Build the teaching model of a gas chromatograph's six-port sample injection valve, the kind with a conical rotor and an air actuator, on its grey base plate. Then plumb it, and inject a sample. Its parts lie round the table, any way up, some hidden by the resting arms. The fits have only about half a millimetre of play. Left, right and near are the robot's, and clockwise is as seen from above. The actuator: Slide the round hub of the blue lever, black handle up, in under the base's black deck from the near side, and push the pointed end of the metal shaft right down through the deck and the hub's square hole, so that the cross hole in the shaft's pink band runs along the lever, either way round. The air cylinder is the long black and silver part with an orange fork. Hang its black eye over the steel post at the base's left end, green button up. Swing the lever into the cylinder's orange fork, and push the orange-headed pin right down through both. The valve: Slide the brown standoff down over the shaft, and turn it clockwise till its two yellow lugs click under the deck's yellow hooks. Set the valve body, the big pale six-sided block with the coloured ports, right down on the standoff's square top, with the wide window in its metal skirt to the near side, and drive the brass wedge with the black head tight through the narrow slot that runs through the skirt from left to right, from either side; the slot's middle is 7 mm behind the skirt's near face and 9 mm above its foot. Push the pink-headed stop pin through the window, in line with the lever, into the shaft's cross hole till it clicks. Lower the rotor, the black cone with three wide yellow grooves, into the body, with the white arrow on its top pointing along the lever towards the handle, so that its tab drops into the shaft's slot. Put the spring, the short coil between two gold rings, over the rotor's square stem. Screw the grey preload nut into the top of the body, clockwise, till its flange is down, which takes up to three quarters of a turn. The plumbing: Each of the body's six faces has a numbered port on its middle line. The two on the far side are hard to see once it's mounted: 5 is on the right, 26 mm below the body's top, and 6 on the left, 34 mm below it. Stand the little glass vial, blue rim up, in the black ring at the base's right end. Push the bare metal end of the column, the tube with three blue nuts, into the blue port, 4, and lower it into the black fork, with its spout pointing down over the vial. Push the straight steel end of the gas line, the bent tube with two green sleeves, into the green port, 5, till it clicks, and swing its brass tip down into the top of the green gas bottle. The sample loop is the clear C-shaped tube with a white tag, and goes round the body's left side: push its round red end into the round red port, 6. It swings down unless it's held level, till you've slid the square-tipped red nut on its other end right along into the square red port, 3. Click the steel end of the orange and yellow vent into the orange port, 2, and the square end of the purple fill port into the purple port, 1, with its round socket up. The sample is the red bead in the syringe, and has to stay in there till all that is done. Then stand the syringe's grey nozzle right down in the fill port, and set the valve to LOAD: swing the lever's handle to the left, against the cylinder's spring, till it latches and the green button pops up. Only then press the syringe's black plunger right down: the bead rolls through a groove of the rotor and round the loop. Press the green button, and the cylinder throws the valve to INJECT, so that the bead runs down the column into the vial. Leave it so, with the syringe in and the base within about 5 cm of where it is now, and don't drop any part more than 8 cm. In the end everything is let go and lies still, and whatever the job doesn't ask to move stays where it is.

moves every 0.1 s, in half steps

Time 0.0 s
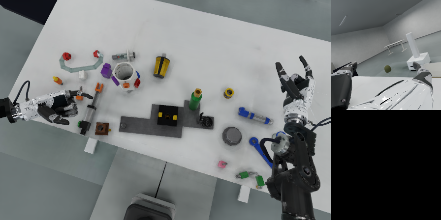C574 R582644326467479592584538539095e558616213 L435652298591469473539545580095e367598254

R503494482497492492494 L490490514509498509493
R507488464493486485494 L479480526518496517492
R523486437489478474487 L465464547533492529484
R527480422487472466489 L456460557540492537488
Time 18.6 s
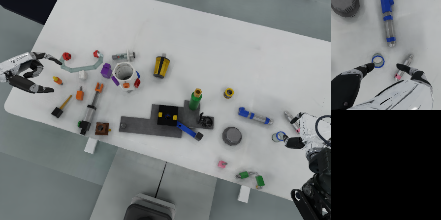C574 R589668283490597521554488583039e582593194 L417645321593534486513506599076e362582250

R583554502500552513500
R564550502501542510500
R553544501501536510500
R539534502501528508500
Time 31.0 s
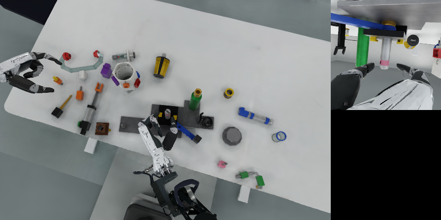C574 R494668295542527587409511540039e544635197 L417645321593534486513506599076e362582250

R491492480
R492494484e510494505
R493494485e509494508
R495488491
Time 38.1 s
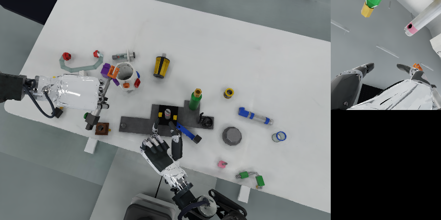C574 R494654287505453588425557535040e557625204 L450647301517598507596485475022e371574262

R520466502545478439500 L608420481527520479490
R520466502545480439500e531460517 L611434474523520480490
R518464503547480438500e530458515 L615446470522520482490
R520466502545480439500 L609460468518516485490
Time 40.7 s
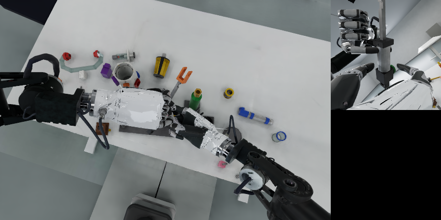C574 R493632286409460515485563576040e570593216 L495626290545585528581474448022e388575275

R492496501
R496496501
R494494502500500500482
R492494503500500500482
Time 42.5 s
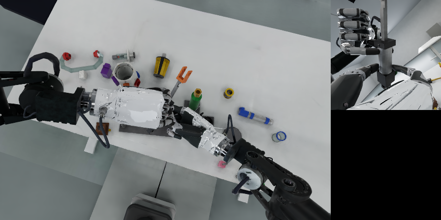C574 R492632286409460515485563576021e570593216 L495626290545585528581474448023e388575275

hold
L497498497500500500525
L497494497500500500525
L495498504501498502513
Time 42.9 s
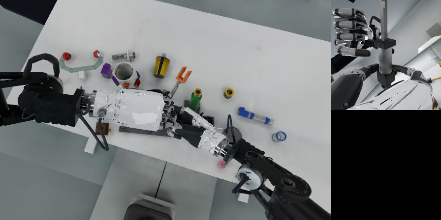C574 R492632286409460515485563576021e570593216 L495625289546585527581473447043e388574275

L494500506501498502505
L489486499
L485470492
L482460491
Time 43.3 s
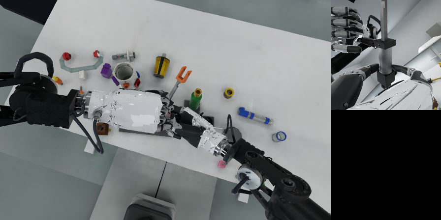C574 R492632286409460515485563576021e570593217 L494621287546585526581473447045e386572274

L482458491e481464481
L487474498e489474487
L494488508
L494502508
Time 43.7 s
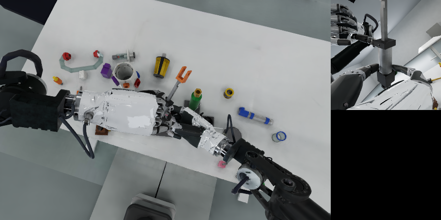C574 R492632286409460515485563576021e570593217 L492616285546585527581473447045e384568272

L494504508
L494504508
L496504508
L496502506
L497502503
hold
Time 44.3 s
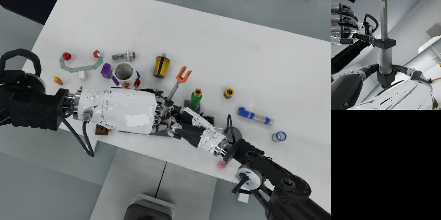C574 R492632286409460515485563576021e570593216 L492616286545585527581474448045e383568271

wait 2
L489508499483494499500
L480514498463488497500
L466524501442482496500
L458530501429476494500
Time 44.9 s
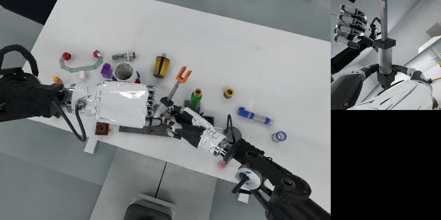C574 R492632286409460515485563576021e570593216 L487620285546589503584458467045e381570270

L454534502422472494500
L456534500418472494500
L461534498420474495500
L467534496425476495500
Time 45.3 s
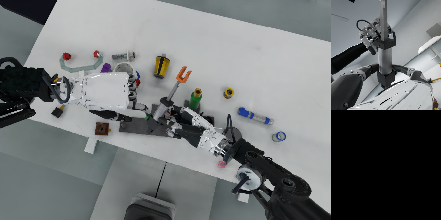C574 R492632286409460515485563576021e570593216 L479625285553576462584447513045e377575268

L473532494425476495496
L475532494423474496500
R500498500 L480530490420476495500
L482530489420476493500
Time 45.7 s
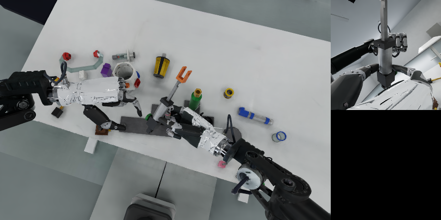C574 R492632286409460515485563576021e570593216 L475630284566543438575464555045e375580267

L484532489420476495500e487544487
L485534486420476495500e486546484
L483542480418474495500
L487538479418476495500
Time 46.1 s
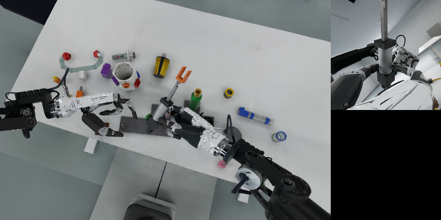C574 R492632286410460515484563576021e570593216 L472636282579502439561501579045e373588265

R497504484505496503490 L492538475418476494500
R491508465509490503490 L494538477418476494500
R487534449509484503490 L498542469422478494500e490546476
R486552439509482503490 L502544468429480494500e491550473
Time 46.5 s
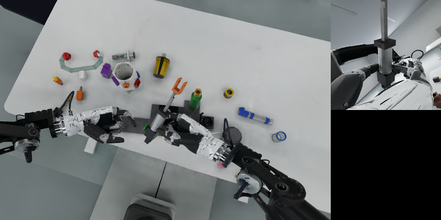C574 R490634279409458503477556579021e569597216 L471643278587469463548543576045e372595262

R487560447506486504490 L511556456446486495500
R488558458506488504490 L522556453465492497500
R489550468503492503490 L525546460480494498500
R489542474501494502490 L523534469489496497500
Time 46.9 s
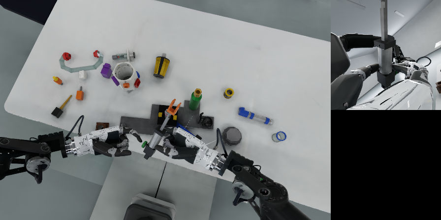C574 R488644271410456494469552580021e566605215 L474653271589460476544559568045e374604259

R493522485 L515518482493500498500
R496510495e499516490 L506506492e498514488
R499504498e501512491 Le494508489
R503504497 L499504496
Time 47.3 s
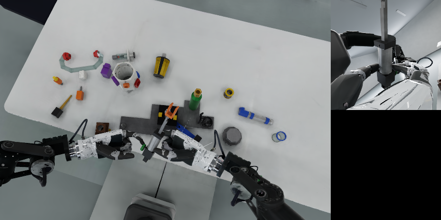C574 R487646270411455493468552579021e565608214 L476654269588459477545560566045e374607258

R501504497
R499504498
hold
hold
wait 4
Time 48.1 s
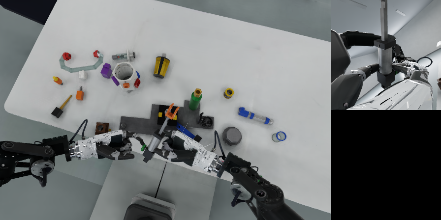C574 R487647270411456494468552579021e565608214 L476654269588459477545560566045e374607258

L513494496501498502500
L525488494
L521486493
L518488496
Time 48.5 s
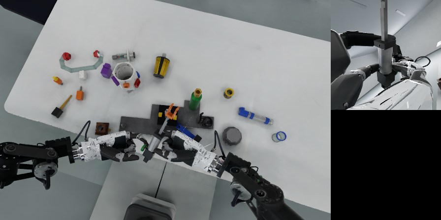C574 R487647270411456494468552579021e565608214 L479653268589460478544561567045e375608258

L518490498
L516490497499500498500
L514492497e499510492
L512494498e499510492
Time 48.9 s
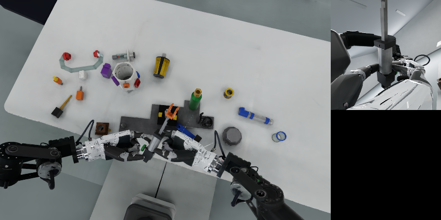C574 R487646270411456494468552579021e565608214 L482651268589460478544560567045e376609258

L508498493
L509496495
L508496497
L504498499
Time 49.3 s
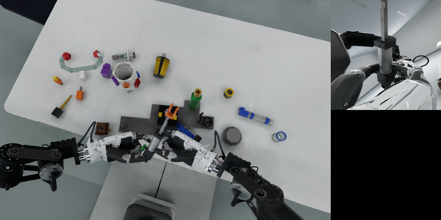C574 R487646270411456494468552579021e565608214 L483651267589460478544561566045e376610258

hold
L503498501500498500483
L506496500500498500483
L504496499500500500468
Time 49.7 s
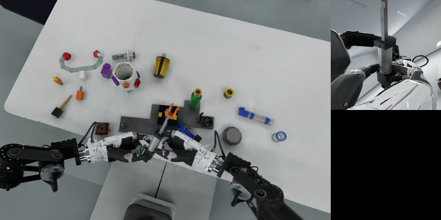C574 R487646270411455493468552579021e565608214 L484650267589460479543561567026e376610258

L502498499500500500475
L500498500500500500482
L500498500500500500482
L500498500500500500482
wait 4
R502500499500500500514
R502500499500500500512
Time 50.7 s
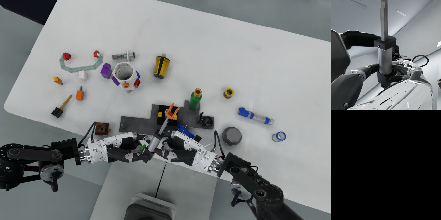C574 R487646270411455493468552579021e565608214 L484650267589460479543561567024e376610258

R500500500500500500508
hold
hold
hold
R504502501500500500526
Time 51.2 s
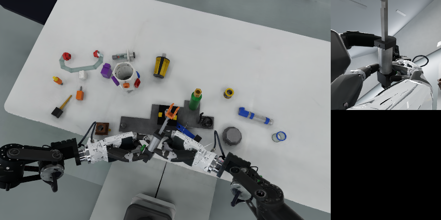C574 R487646270411455493468552579027e565608214 L484650267589460479543561566024e376610258

R508504499500500500526
R506502498500500500515
R501502497500500500506
R513500506
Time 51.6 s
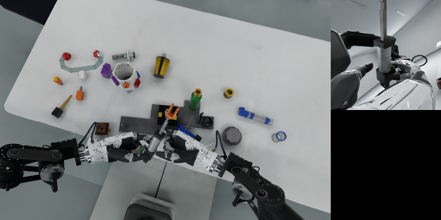C574 R488647270411455494469552580044e565608213 L484650267589459479544561566024e376610258

R523498513
R524498515
R517496513
R515496512e500506494
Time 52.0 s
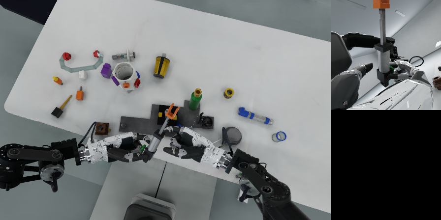C574 R493646273411456494469552579044e565608214 L484650267589460479543561566024e376610258

R511496509e500508494
R512500504
R513500506
R511498509
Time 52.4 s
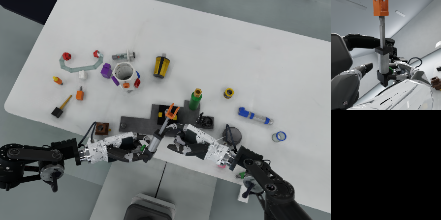C574 R496646275411456494469552579044e565608213 L484650267589460479543561566024e376610258

R506498506
R501496502
R498496501
R498496501
R498496501
hold
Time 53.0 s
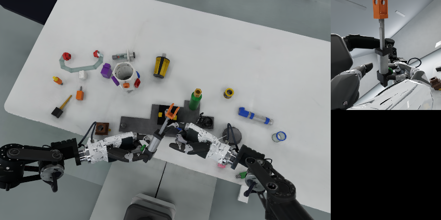C574 R497646275411456494469552579044e566608213 L484650267589460479543561567024e376609258

hold
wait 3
R517494488504500492500 L494504508513504513490
R537488477506502485500 L487508517523506524490
R569482467510506478500 L475510532537508536490
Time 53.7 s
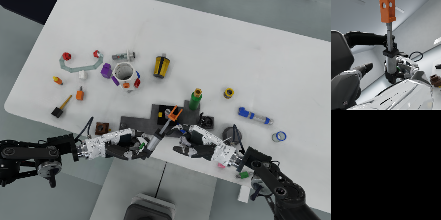C574 R501644272408462492472551581045e570603210 L482652269592474472538558572024e375605260

R586482455513506470500 L468514538547510546490
R604486446516508465500 L467516547552510550490
R615488441516508461500 L466520549556512553490
R610498444515508463500 L466524549556512553490
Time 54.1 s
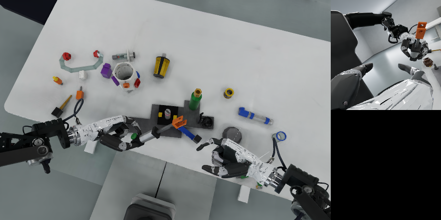C574 R517642262402483492485548587045e581591198 L476657276592516463527543586024e374595263

R599502450515508468500e529460417 L470524550555512551490
R580510456510506473500e518476429 L473530547555512551490
R569516460508508479500 L477532544554512549490
R549512471505506484500 L482532535545512542490
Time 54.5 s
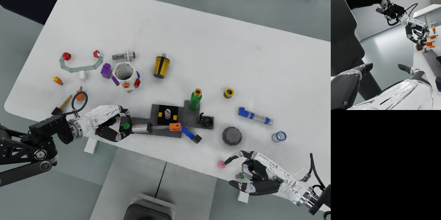C574 R535643253400505495498541591045e586584184 L467667287569567475524512596024e380590270

R539510477504504488500 L489530529540510537490
R521506487502502493500 L491530524531508530490
R509504495 L497526518524506522490e595460553
R501502497e500510487 L503528514515504512490
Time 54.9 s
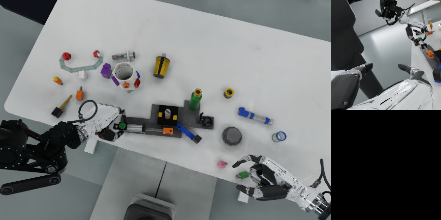C574 R539644251401510497501539592045e586583181 L463675290552584486527499596024e392588277

Re500512487 L525514519513506500490
R501508491 L508520499
R502506493 L496514493
hold
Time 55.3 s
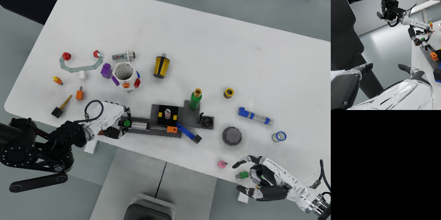C574 R539644250400509497501540592045e586584180 L465677292552584488529496596024e395589278

hold
hold
hold
hold
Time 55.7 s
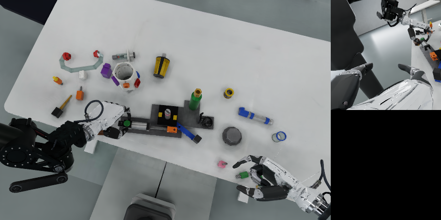C574 R539644250401510497501539592045e586584180 L465677292552584488529496596024e395589278

hold
hold
L500504500
L500508500499500498490
L499510498
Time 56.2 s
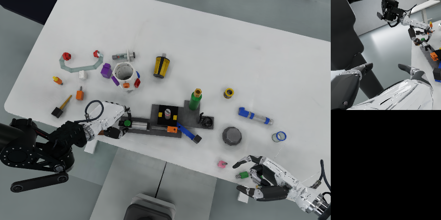C574 R539644250401510497501540592045e586584180 L465678292553584488529496596024e395590278

L499510498
L500508500e487518492
L502506499e487518492
L491512499
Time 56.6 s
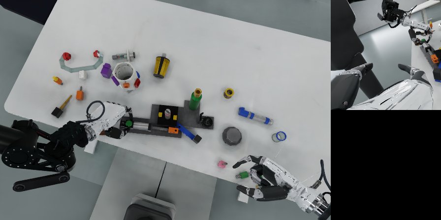C574 R539644250401510497501540592045e586584180 L466679292554584488529496596024e393593277

L493514498
L493516498
L500500500500500500490
L500500500
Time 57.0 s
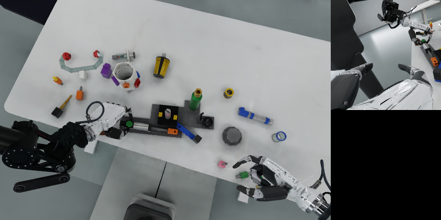C574 R539644250401510497501540592045e586584180 L465679292554583488529495596024e393594277

hold
hold
hold
hold
L500496500499500496490
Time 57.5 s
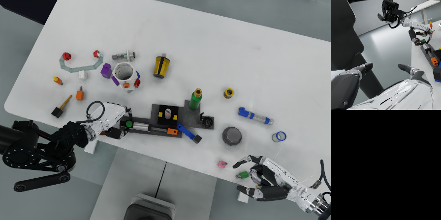C574 R539644250401510497501540592045e586584180 L465680292554584488528496596024e393594277

L500490500498498494490
L496494501
L494496500491496486490e456516475
L493494498484494476490e437522462
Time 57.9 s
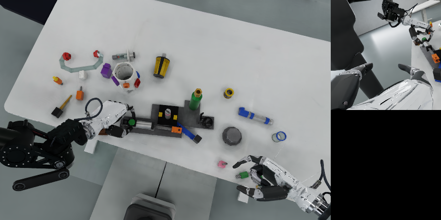C574 R539644250401510497501540592045e586584180 L468676292562577485528497596024e389595274

L472516497486492490490
L480520498494496500490
L496510499
L499506498e487518487
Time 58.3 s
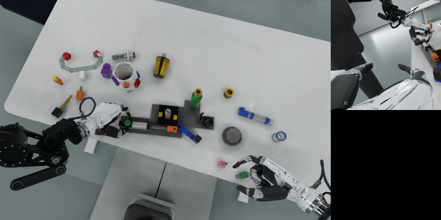C574 R539644250401510497501540592045e586584180 L465678292564575483525500597024e385597271

L499506498e486522484
L489518493
L491516497
L495514497
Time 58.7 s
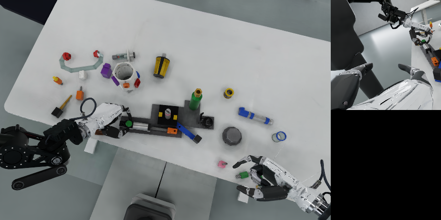C574 R539644250401510497501540592045e586584180 L465680292564575483525500597024e383600269

L497514499
L500500500
L500500500
hold
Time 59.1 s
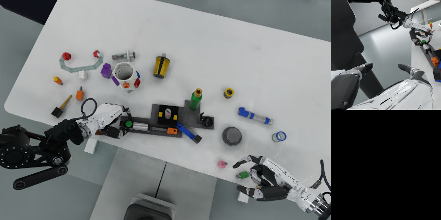C574 R539644250401510497501540592045e586584180 L465681292564575483525501597024e383600269

hold
hold
hold
L500500500498500494490
L497502499496498489490
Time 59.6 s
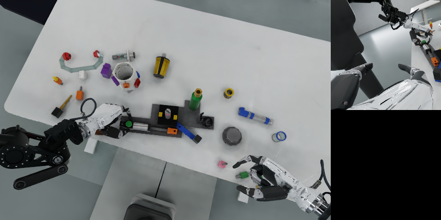C574 R539644250401510497501540592045e586584180 L465681292566573482525501597024e383601269

L496502499498498488490
L495504497497498492490e479520475
L494506496e485518480
L491510492
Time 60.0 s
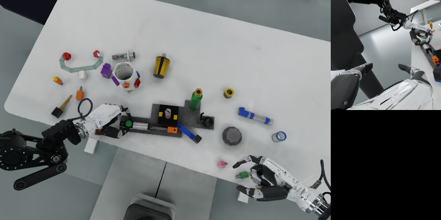C574 R539644250401510497501540592045e586584180 L465681292570569483524500597024e380603266

L492510494
L492512494
L494510494
L491510492
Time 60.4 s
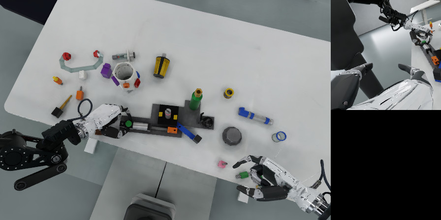C574 R539644250401510497501540592045e586584180 L465682292571569483524499597024e380604265

L491510492
L491510492
L500500500500500500490
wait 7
L500506500
L500510500
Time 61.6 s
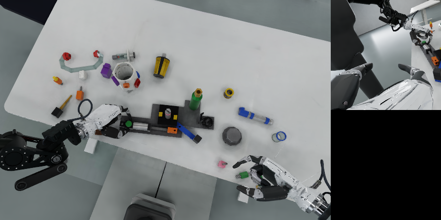C574 R539644250401510497501540592045e586584180 L465682292571569483524499597024e380604265

L499508498
L499506498e491516484
L500506500e489520480
L497510497
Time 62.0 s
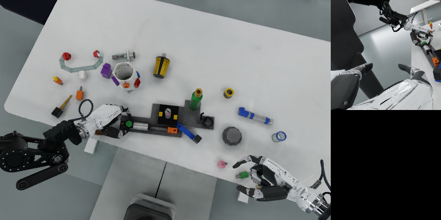C574 R539644250401510497501540592045e586584180 L465683293571569483524499597024e379607263

L499510496
L499510498
L500500500
hold
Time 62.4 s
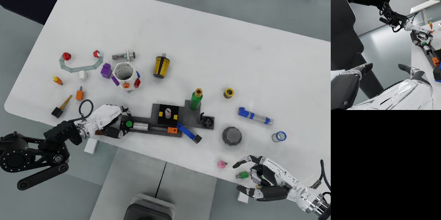C574 R539644250401510497501540592045e586584180 L465684293571569483524499597024e379607263

L499498498
hold
hold
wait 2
L500500500502500499514
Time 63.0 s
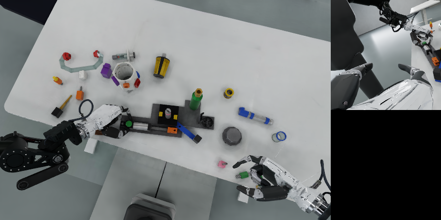C574 R539644250401510497501540592045e586584180 L465684293571569483524499597023e379607263

L500500500502500499512
L500500500500500500507
hold
hold
